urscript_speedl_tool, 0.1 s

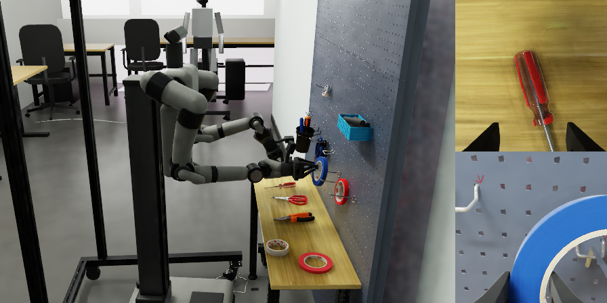R 337 673 1679, 99 -7 11, 11 -1 -99, 23. L 249 790 1990, 51 86 0, 0 0 -100, 39. Base. Camera 907, 0 34 94, 100 0 0

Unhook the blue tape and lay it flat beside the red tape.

speedl(in_tool([0.039, -0.018, -0.089, 0.01, -0.06, 0.03]), a=5) # right
rq_move(255) # right
speedl(in_tool([0.000, 0.000, 0.000, 0.00, 0.00, 0.00]), a=5) # left
rq_move(143) # left
set_base([0.000, 0.000, 0.00])
